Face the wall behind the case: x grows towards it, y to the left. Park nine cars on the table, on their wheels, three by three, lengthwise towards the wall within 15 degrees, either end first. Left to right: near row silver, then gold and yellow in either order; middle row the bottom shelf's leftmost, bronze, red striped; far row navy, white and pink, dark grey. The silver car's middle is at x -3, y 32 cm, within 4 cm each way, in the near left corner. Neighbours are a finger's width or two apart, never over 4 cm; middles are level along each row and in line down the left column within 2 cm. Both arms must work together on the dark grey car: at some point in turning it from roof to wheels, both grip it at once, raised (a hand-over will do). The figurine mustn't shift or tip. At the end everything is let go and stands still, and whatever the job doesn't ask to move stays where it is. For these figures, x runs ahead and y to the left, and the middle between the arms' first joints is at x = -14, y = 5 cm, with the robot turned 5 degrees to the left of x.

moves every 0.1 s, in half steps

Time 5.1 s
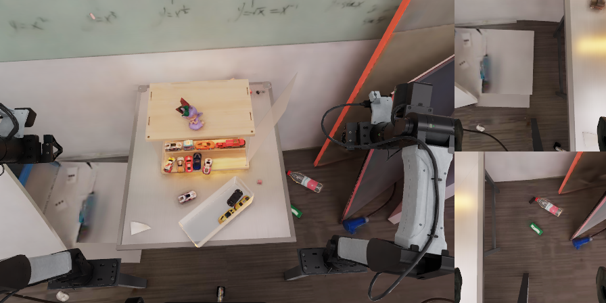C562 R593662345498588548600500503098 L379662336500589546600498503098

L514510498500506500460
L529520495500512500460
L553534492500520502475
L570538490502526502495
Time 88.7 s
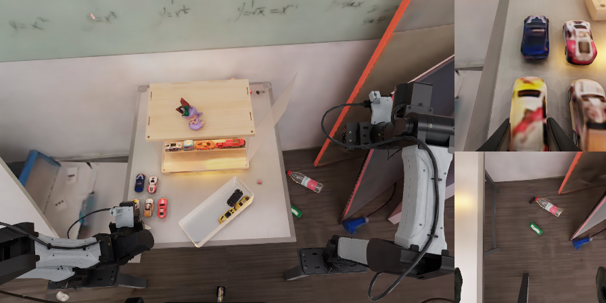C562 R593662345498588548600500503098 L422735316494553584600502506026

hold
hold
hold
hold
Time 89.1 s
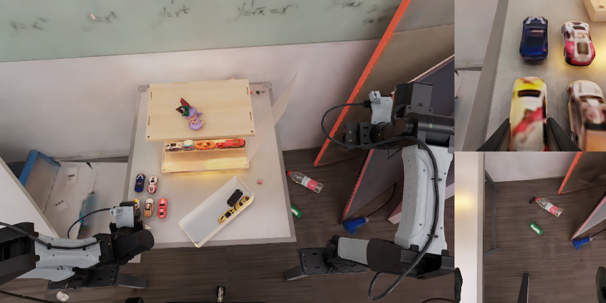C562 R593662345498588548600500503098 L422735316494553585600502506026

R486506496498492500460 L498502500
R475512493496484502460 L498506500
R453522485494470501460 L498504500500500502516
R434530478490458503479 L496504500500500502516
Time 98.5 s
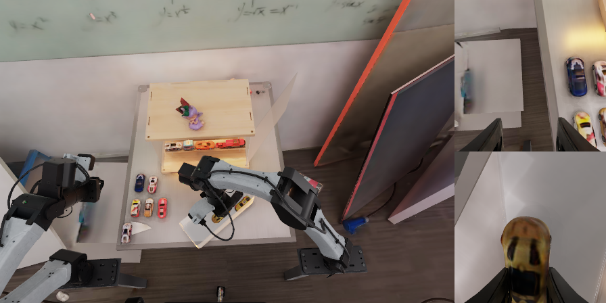C562 R498728311514597480438524574028 L400701329503582558600500495040

R482438496501506512504
R477428491506512515500
R459432485505536511490
R444440477501556506490
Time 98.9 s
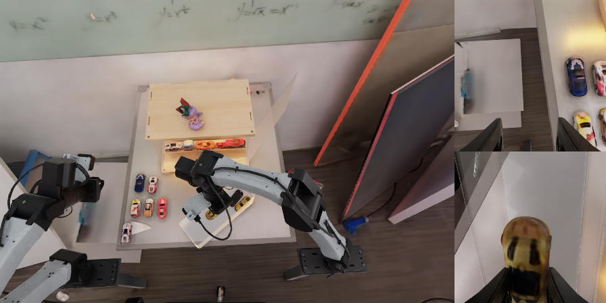C562 R492717310504598482442517580028 L400701329503582558600500495040

R429458474492578499504
R427476471483592494500
R423500471473602489490
R425518469469608486490
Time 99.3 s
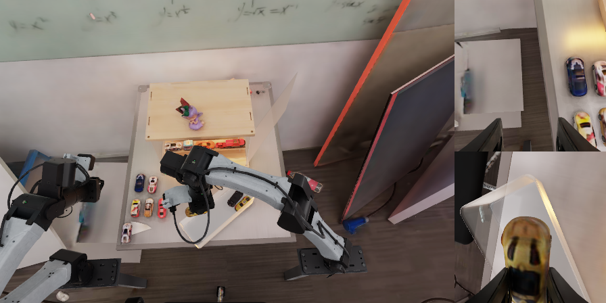C562 R479707307490597479478518596028 L400701329503582558600500495040

R421522469467610488504
R415518468469612492500
R407520473470612497490
R398526478472612501490
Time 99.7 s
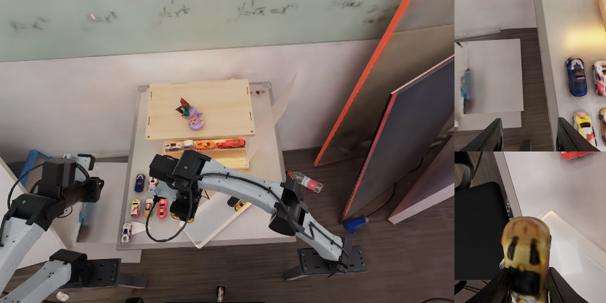C562 R469705301480595474529531591028 L400701329503582558600500495040

R389536483473612505504
R383544488475612509500
R382556490477610509490
R382556494478610514490
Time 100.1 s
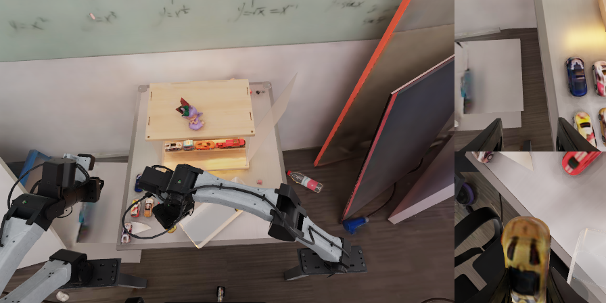C562 R457707297468592476565539565028 L400701329503582558600500495040

R381556502484606516504
R384560509488602517500
R389576517492596513490
R397602524495592507490
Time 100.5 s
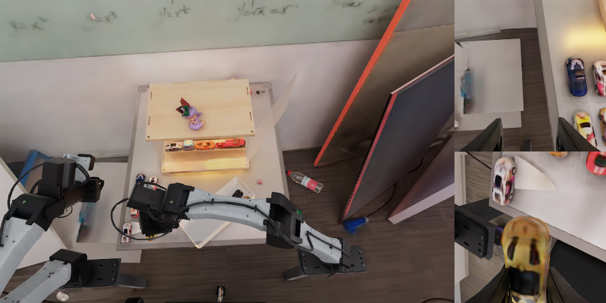C562 R442713292455588488586547522028 L400701329503582558600500495040

R420622531498570498504
R441620537503552494500
R461598538505534493500
R472580535507522495490
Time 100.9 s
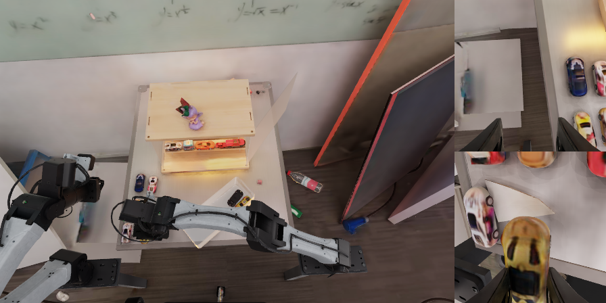C562 R436727294458590496591542501028 L400701329503582558600500495040

R481566528509514495490
R491564525509510493504
R493558523509508495500
R493550521509506495500
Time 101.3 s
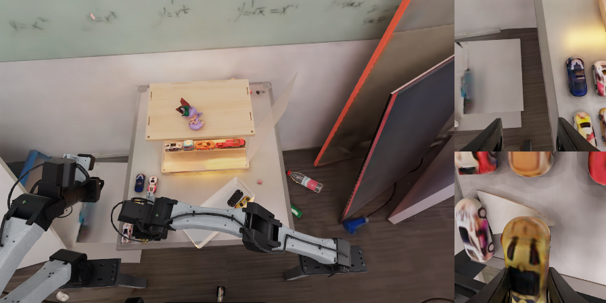C562 R435731294459591497591541498028 L400701329503582558600500495040

R491544521508504497490
R491544521508504497490
R492544519508504497504
R494544519508504497500
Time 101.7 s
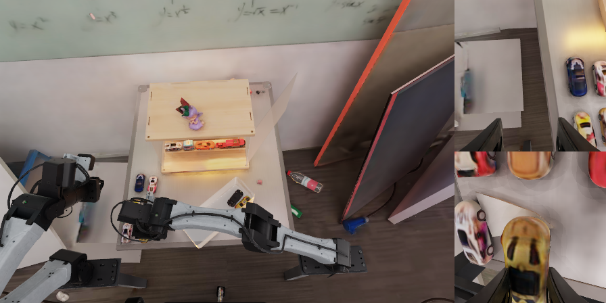C562 R435732295460592498592540498028 L400701329503582558600500495040

R494540517506504499500
R492524513506502501490
R493508511
R495502507502502502504
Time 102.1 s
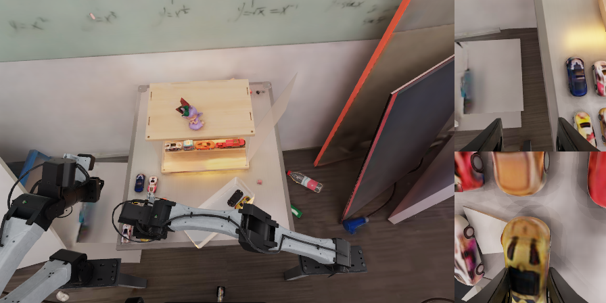C562 R434736297460592501592540498028 L400701329503582558600500495040

R500504504
R502504500
R504506498498500498490
R504504498
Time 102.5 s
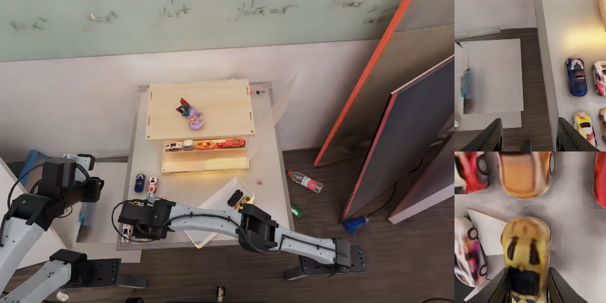C562 R433736297460591501591540498028 L400701329503582558600500495040

R504504496498500498504
R504504496
R504504498
R502502498500500500490
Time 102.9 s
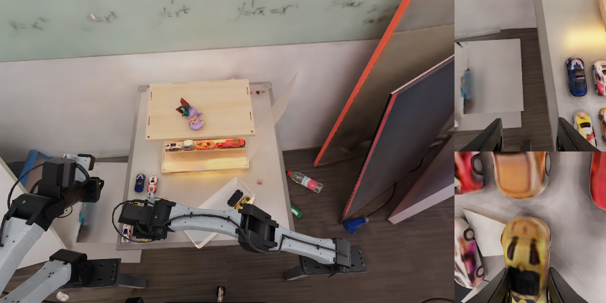C562 R434736297460592501592540498028 L400701329503582558600500495040

hold
R500498498500500500504
R504496498
R506496501
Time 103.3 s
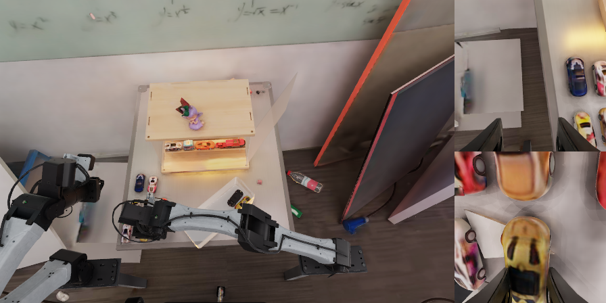C562 R433737297459591501591541498028 L400701329503582558600500495040

R506496499
R506496501
R504496498
R502494500
R498494500500500502500
R496494502500500502490
R490494501502500504504
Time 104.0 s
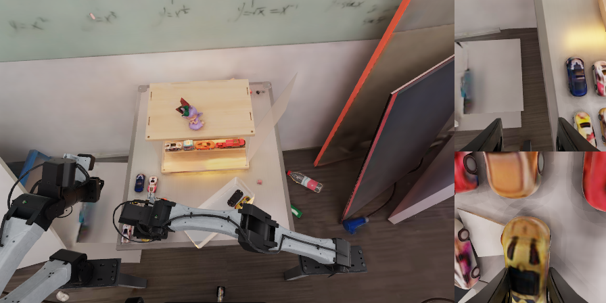C562 R434737297461592501592539498028 L400701329503582558600500495040

R490494501
R490494501
R487492505501500506500
R487494505501500506500
R488494503501500506500
R488494501501500506500
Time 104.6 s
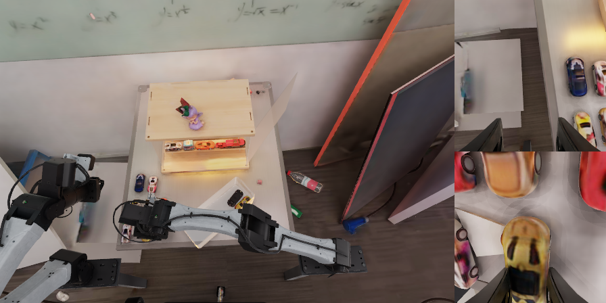C562 R435737297462592501592538498028 L400701329503582558600500495040

R488494503501500506500
R492494503
R494496501
R498498500500500502490
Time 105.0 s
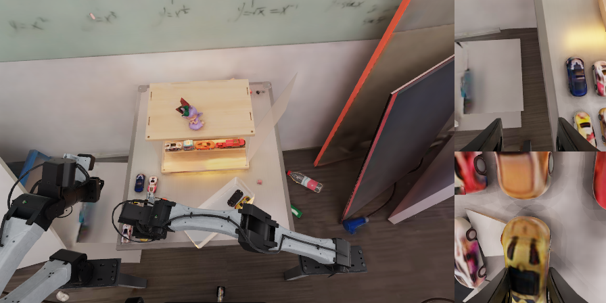C562 R433736297459591501591541498028 L400701329503582558600500495040

R500498500500500500504
hold
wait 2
R502504500
R502506500
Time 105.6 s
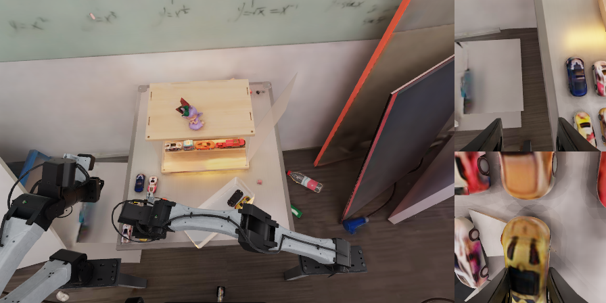C562 R433736297459591501591541498028 L400701329503582558600500495040

R502506500500500500514
R502506498500500500512
R502504498500500498508
hold
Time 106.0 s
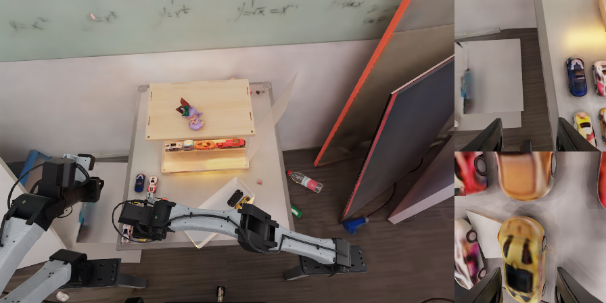C562 R433737297459591501591541498040 L400701329503582558600500495040

R502488500500500500500
R500480502500500502500
R498464502501500506500
R496446500501500510500
R504424502503490510500
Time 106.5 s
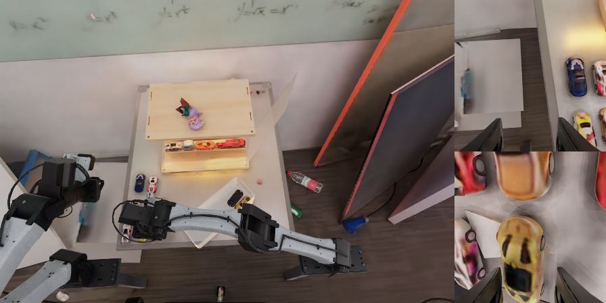C562 R433737297459591501591541498040 L400701329503582558600500495040

R511400509505480513500
R529392513505462511500
R550400522505446505500
R556424523504442498500
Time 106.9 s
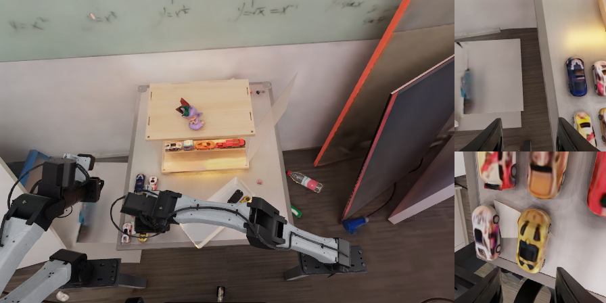C562 R437725300456590497589543513040 L400701329503582558600500495040

R555444514504442496500
R548464500503450494500
R541462491500456496500
R535456490500462500500
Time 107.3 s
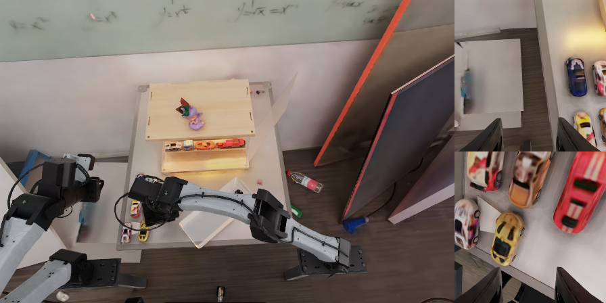C562 R443725303463592491587538532040 L400701329503582558600500495040

R531448492500466502500
R529444497502468504500
R532444502502468504500
R534446504502466504500
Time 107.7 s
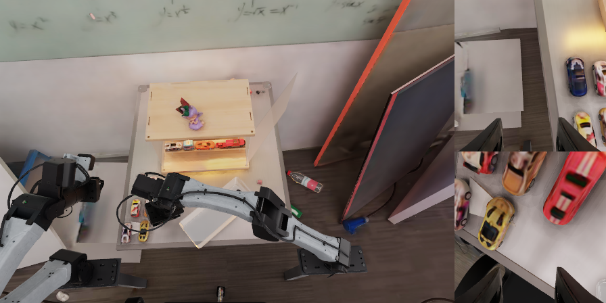C562 R447723304466593487582536544040 L400701329503582558600500495040

R536446502502462502500
R542446503502458502500
R546444503504454500500
R554446504504448500500
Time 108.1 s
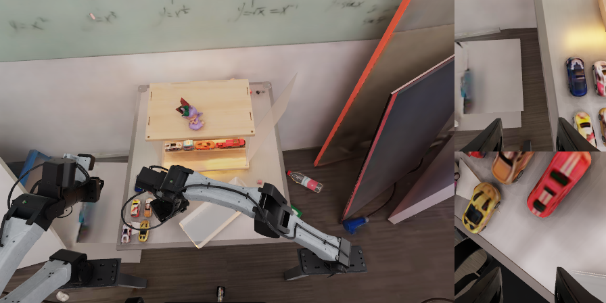C562 R453721306472595484574532559040 L400701329503582558600500495040

R560444505504442500500
R572446506506432499500
R581444510508424497500
R593442511510414497500
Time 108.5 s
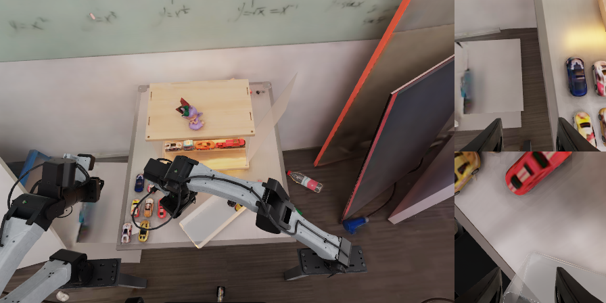C562 R463720310482596480555527579040 L400701329503582558600500495040

R601442514513406495500
R609450517517398496500
R615464517519394494500
R615478517521390494500
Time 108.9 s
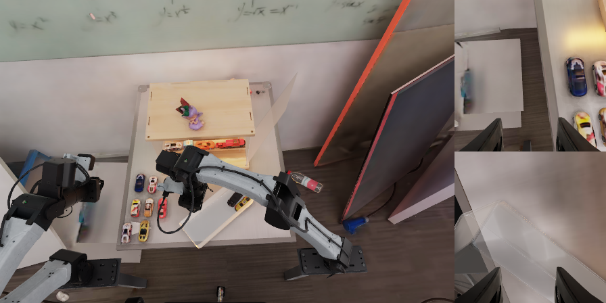C562 R478716313494598482515519597040 L400701329503582558600500495040

R606484522523388497500
R593488529524390503500
R581492534523390509500
R569494534521398512500
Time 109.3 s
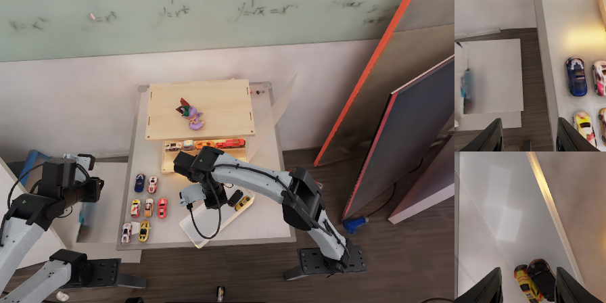C562 R492717316504599490471511595040 L400701329503582558600500495040

R560496535518406514500
R547496530515422514500
R539498525513434512500
R530498518507450509500
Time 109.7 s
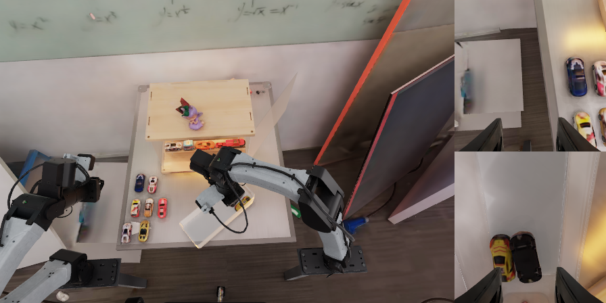C562 R503719321503600499434503575040 L400701329503582558600500495040

R529500511503462506500
R519494506502476504500
R512490499500484504500
R507486495498490504500
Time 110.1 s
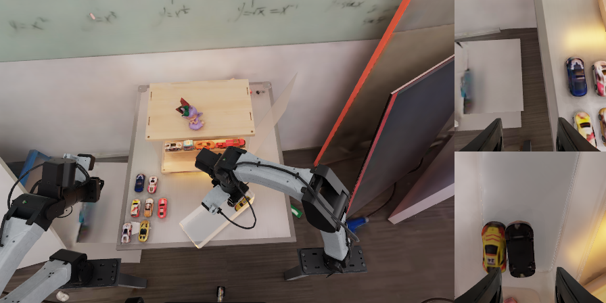C562 R505721324502600501426500567040 L400701329503582558600500495040

R507484491498494504500
R509484489
R511484489
R509486489
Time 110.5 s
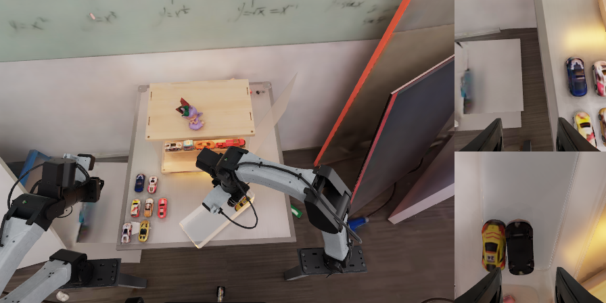C562 R505719324500600502425499566040 L400701329503582558600500495040

R507492491
R507500491494500497500
R505504493494500497500
R505504493
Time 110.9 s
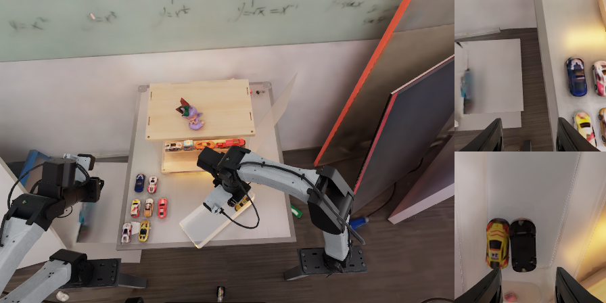C562 R506718323500600501424499565040 L400701329503582558600500495040

R502504496
R500504498
R500504500
R500504500
R500504500
R500504500
R500504500
R500504500
R500504500
R500504500
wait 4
R500514502500500498500
R502526504502502496500
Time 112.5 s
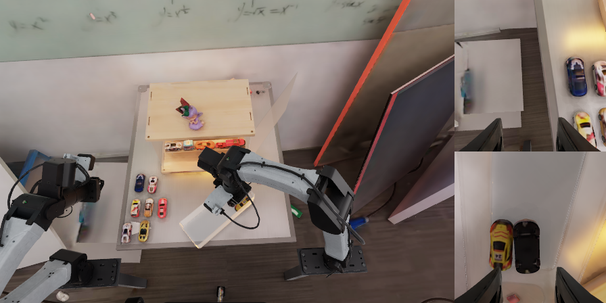C562 R506719322500600500424501565040 L400701329503582558600500495040

R502544504505502495500
R499556508507502493500
R495558509509502495500
R490554513510502497500
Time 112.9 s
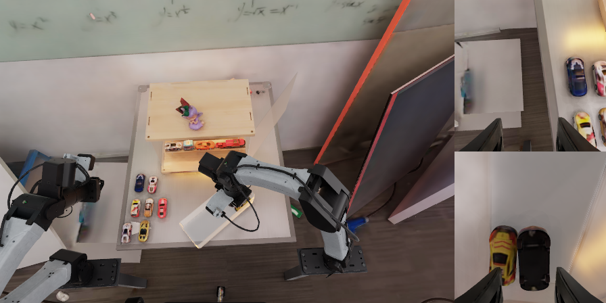C562 R508727322505600499425504566040 L400701329503582558600500495040

R487544511510502499500
R485536510510502501500
R485522506508500501500
R487512505508500501500
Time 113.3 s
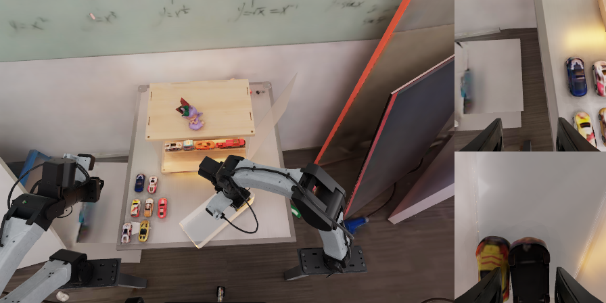C562 R508732323505600501426503567040 L400701329503582558600500495040

R490504503506500501500
R492502501
R494502501
R494502501
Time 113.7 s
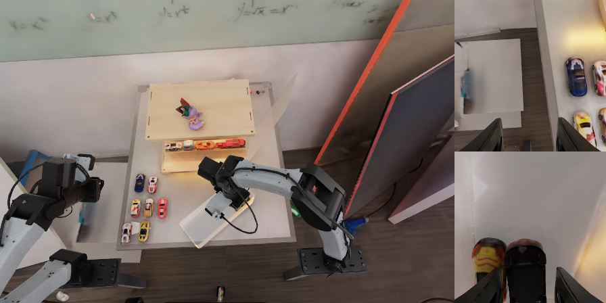C562 R507733323505600502426502567040 L400701329503582558600500495040

R494502501
R496502502
hold
hold
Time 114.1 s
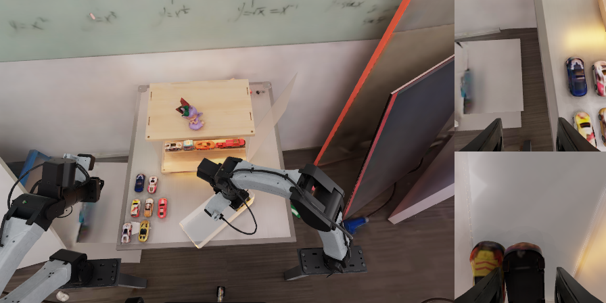C562 R507733323505600503426502567040 L400701329503582558600500495040

R500510500498500498500
R502520496496500496500
R504526496497500494500
R506526497495500493500
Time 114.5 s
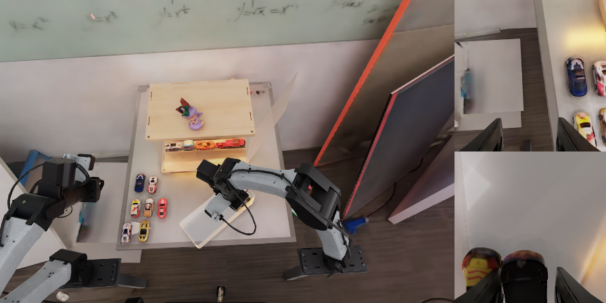C562 R507736323508600502426504567040 L400701329503582558600500495040

R504516496496498496500
R504514496496498496500
R504514496
R504514496
R504514496
R504512496
R505512495
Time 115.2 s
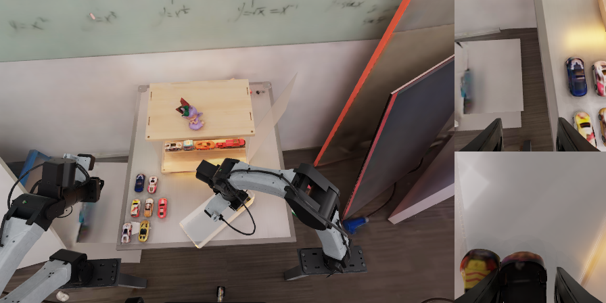C562 R507736323508600503426504567039 L400701329503582558600500495040

R507512495
R507512495
R507512495496498498481
R507512495496498498481
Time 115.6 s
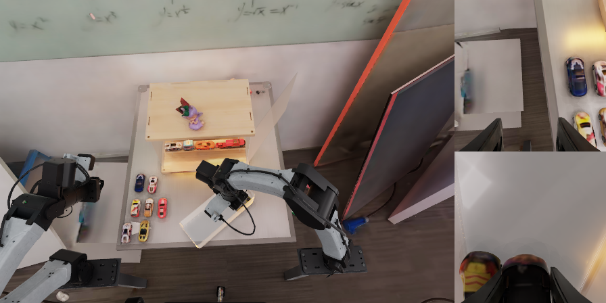C562 R507737323509600503426505567029 L400701329503582558600500495040

R505494495496498498490
R505480495496500500493
R505468495496500500493
R502454496498500500493
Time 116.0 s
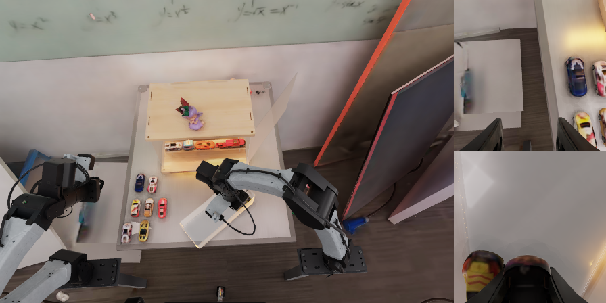C562 R508737323510599502426506567028 L400701329503582558600500495040

R500456498
R498460498
R498466500
R496468500
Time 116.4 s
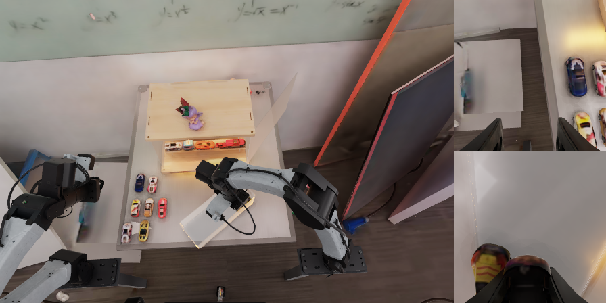C562 R509736322512599501426509567028 L400701329503582558600500495040

R494468501
R492468501
R492470501501500506490
R494474501501500506490
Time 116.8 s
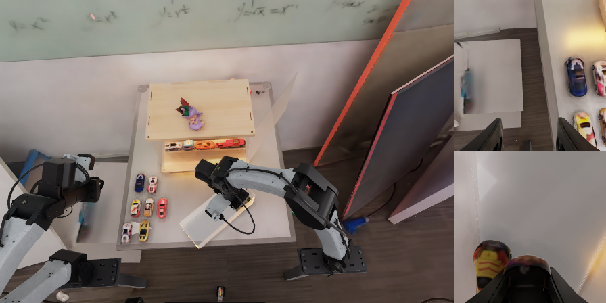C562 R508734322512599500426509567028 L400701329503582558600500495040

R496478502
R496484502
R498492502
hold
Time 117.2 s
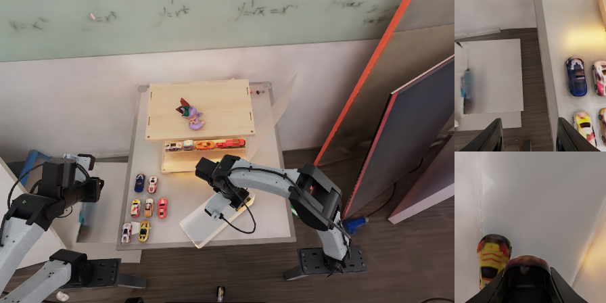C562 R508731322510599501426507567028 L400701329503582558600500495040

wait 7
R500492500
R498482500
R493464495504502504490
R487450494505506509490
